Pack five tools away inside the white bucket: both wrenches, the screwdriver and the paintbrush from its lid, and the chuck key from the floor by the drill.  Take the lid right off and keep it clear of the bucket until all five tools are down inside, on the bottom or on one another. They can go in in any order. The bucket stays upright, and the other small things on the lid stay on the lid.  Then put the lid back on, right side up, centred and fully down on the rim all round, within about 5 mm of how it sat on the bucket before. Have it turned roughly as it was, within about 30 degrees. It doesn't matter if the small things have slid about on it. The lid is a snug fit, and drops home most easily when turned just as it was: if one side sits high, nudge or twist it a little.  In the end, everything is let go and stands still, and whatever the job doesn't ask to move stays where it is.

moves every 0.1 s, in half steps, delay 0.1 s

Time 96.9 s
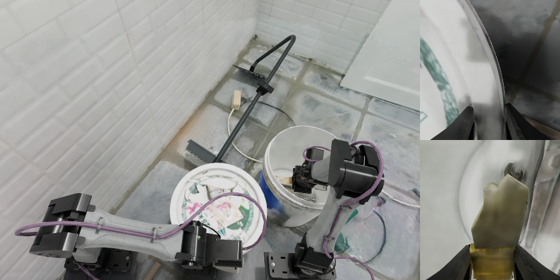C557 R593746356506594533487533407032 L502700279520598508481512403023

R507550509512502498490
R505558505508502499490
R504546497
R505536503506500499490
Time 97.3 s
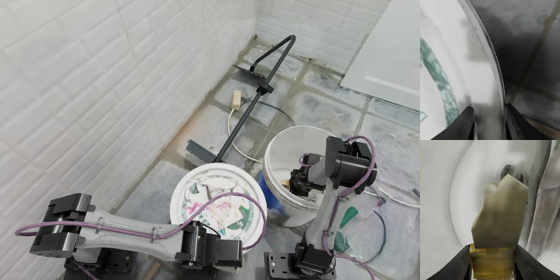C557 R593752357506594535487535407032 L502700279520598508481512403023

R507528509508500499490
R505534505506500499490
R504532501
R504530501
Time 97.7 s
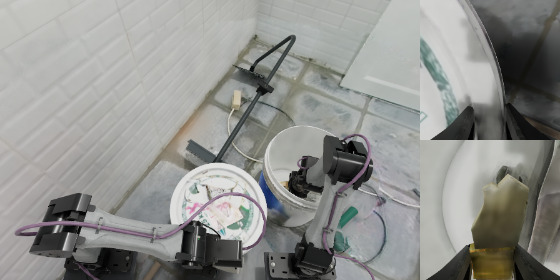C557 R593756357506593535487536408032 L502700279520598508481512403023

R505526503
R504526501
R502528500
R502522498
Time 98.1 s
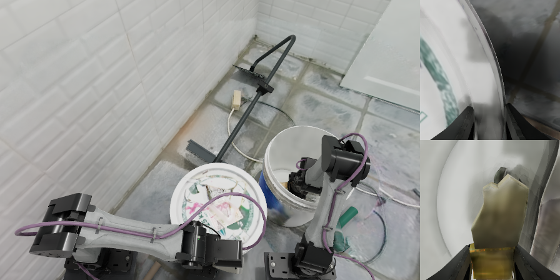C557 R593759358507593536487536408032 L502700279520598508481512403023

R502518498
R504512497
R504512497
R503512495
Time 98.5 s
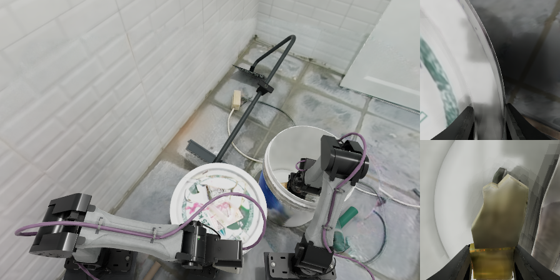C557 R593760358507593536487537408032 L502700279520598508481512403023

R501512496
R501510496
R501506496
R501502496
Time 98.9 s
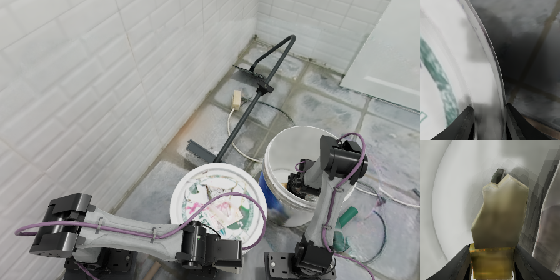C557 R594761358507593537487538408032 L502700279520598508481512403023

R499502496
R497504492
R495504493
R497504492
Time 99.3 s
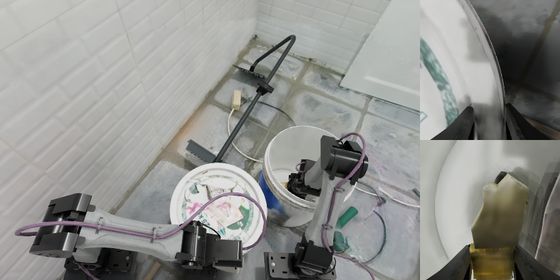C557 R594761358507592538486539409032 L502700279520598508481512403023

R497502496
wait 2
R500500498500500500514
R500500498500500500513
R500500498500500500511
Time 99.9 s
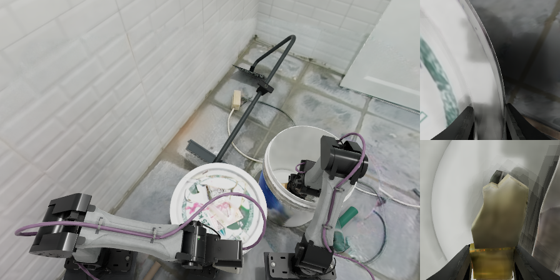C557 R594761357507592537486538409044 L502700279520598508481512403023

hold
hold
hold
R500472500
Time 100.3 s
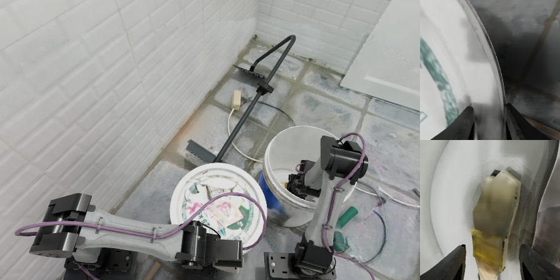C557 R594761357507592537486538409044 L502700279520598508481512403023

R500442502
R501414504
R504392514
R501392510
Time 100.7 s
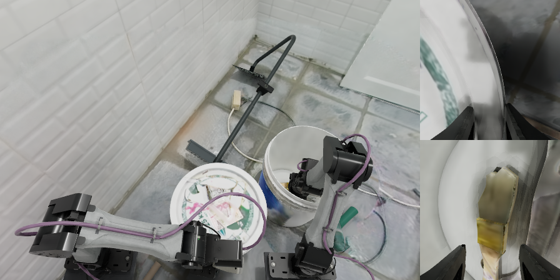C557 R594754357507592538486538409044 L502700279520598508481512403023

R497426494
R496434484492500501500
R493432481490500501500
R496412486492500501500
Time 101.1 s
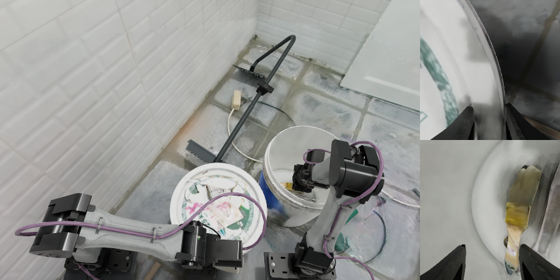C557 R594740358507592539486539409044 L502700279520598508481512403023

R499422494
R500420498
R500418498
R500402500
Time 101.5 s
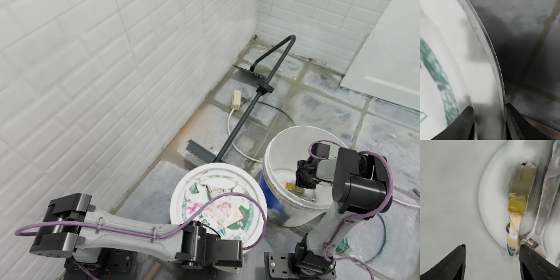C557 R594729357506593537486538408044 L502700279520598508481512403023

R503414504
R500414502
R499414494
R499400494
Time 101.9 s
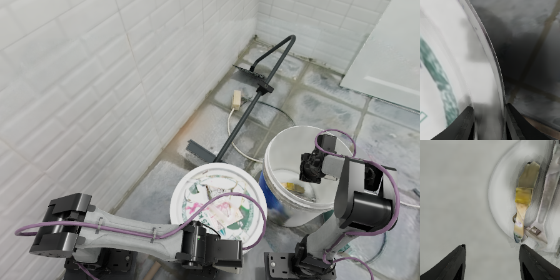C557 R594718358506593537486537408044 L502700279520598508481512403023

R500410500
R500410498 L500490500
R497412492 L500482500
R499398492 L500472500500500502490
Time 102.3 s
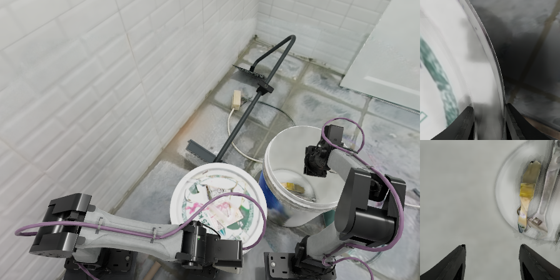C557 R594706358506593537486537408044 L502699279520598508481512403023

R499408496 L500474500
R499406492 L496472501
R496408488 L492474501
R498394488 L490472501
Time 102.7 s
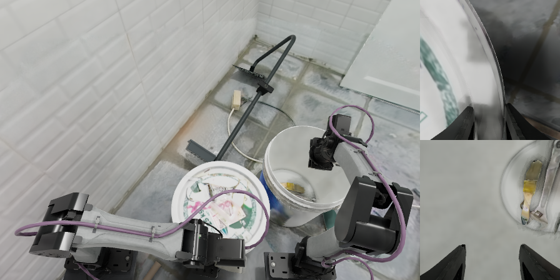C557 R594694359506593537486537408044 L503696279520598508481512403023

R499408490 L492474499
R505410475498498500500 L492472499501498504490
R510414458492498501500 L492470501
R517402451492498501500 L492466501
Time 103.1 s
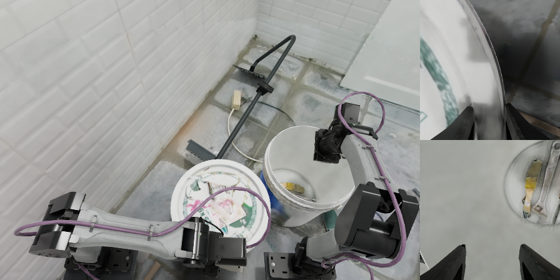C557 R595684359506593536486537408044 L503692279520598508481512403023

R510420460 L492476501
R512438444490494501500 L490472501
R520454428484494502500 L488464502499498506490
R533462417482494503500 L490454501
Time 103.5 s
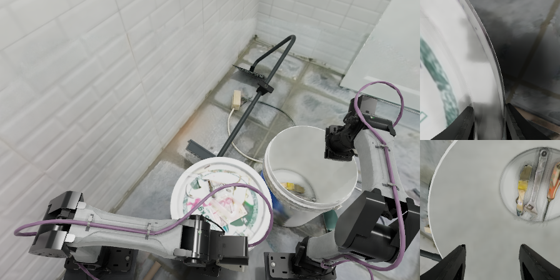C557 R599675352505595531486531406044 L503688279519598508481512403023

R536468412484492502500 L492450499
R531478409482488503500 L488456498499500508490
R530480411484488502500 L484458498499500510490
R528480413484486502505 L484474500499498510490
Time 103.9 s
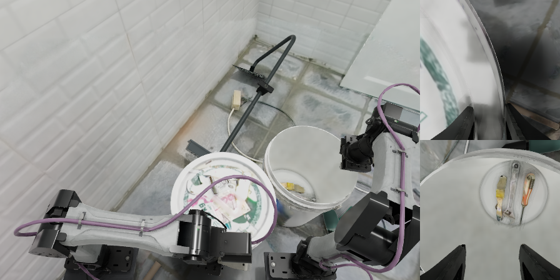C557 R608674340503598521486522403044 L505678279521597508481512403023

R528480415484486502505 L484494500499498510490
R528480413484486502500 L484510500500498512490
R530482415484486500500 L486512500499500510490
R531488417484486500500 L490512499499500508490
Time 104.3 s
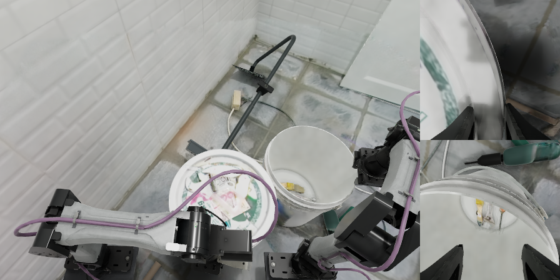C557 R615675327500599513488513402048 L504676279520598508481512403023

R531492417484486500500 L494510499499500508490
R528504415484488500500 L494510499499500506490
R526514415482488501500 L496510499
R520530416482488501500 L500508498
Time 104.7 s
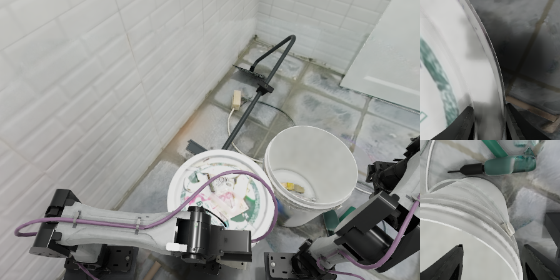C557 R622676316499600507491507401048 L503677279518598508480511403023

R519536419484490500500 L500508500
R518544425488490500500 L500504500
R520544430491490495500
R520548439495492495500
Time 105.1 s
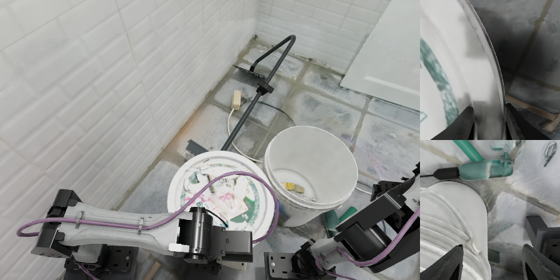C557 R624684305495600500492500400048 L503677279517598507480511403023

R518550443499492492500
R521550447501492490500
R521552449500492488500
R523552452500494488500
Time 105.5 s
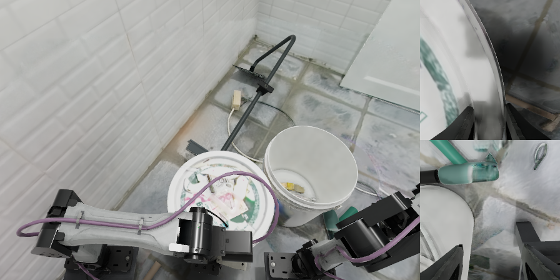C557 R625695295493600499493498400048 L503677279517598507480511403023

R525552452500494488500
R525554452500494488500
R525558452499494490500
R523562450497494492500
